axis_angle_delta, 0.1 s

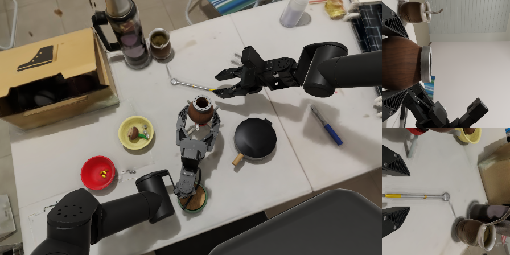R 533 -156 68, 39 66 -64, 86 -51 0, 50. L 444 -64 125, 87 -50 1, -50 -87 0, 80. Camera 166 63 862, 30 -10 -95, -32 -95 0

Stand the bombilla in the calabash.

right position: 0.4 -0.2 -0.8; rotation: -0.08 -0.05 -1.00 0.5; gripper: 5.0
left position: 0.0 0.0 0.0; gripper: 3.8
